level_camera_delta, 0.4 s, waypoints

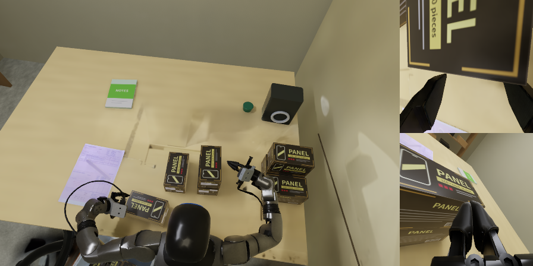R 145 928 433, -85 8 52, 37 -62 70, 0. L -296 1077 302, 51 80 32, -22 49 -85, 67. Camera 1121, 2 85 53, 100 -2 0

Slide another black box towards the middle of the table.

R500500500500500500500 L535501492499505493499
